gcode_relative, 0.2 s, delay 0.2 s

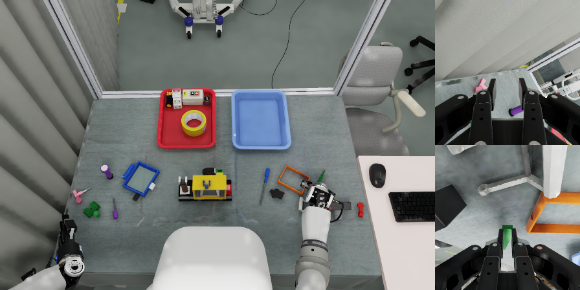R 510 -421 44, 54 -26 -80, 45 90 1, 13. L 324 499 165, 87 42 -25, 44 -45 77, 31. Camera -14 -23 1292, 49 0 -87, 1 -100 0

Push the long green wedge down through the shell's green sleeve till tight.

T1 G91 G1 X9.4 Y19.0 Z7.5 A-10.6 B-0.9 C10.4 S0.0
T2 G91 G1 X0.0 Y0.0 Z0.0 A0.0 B0.0 C0.0 S30.8
